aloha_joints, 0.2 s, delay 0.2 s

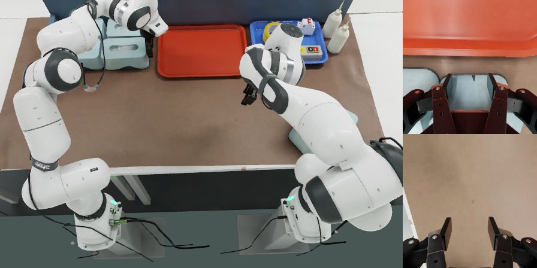R joints -18 -36 41 -146 43 115 -74, 337 -168 169, -4 27 -96, 96 -25 -11, 52. L joints 14 48 -51 -82 42 109 49, 677 221 38, -2 9 -100, -100 -3 2, 53. Camera -292 11 1175, 43 -1 -90, -2 -100 0
[0.250, 0.832, -0.899, -1.431, 0.733, 1.907, 0.860, 0.61, -0.317, -0.627, 0.720, -2.551, 0.745, 2.005, -1.296, 0.59]

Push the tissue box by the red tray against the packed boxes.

[0.256, 0.777, -0.925, -1.447, 0.724, 1.877, 0.863, 0.61, -0.291, -0.807, 0.569, -2.660, 0.707, 1.914, -1.324, 0.60]
